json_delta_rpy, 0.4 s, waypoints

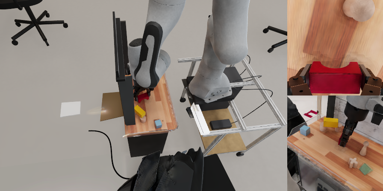R 323 -1 31, -5 13 -99, -96 -29 1, 58. Camera 396 537 819, -8 -57 -82, -99 14 1

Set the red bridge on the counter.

{"arm": {"position": {"x": 0.8, "y": -2.5, "z": 1.3}, "rotation": {"roll": 0.1, "pitch": -0.2, "yaw": 0.8}, "grip": 0.21}}
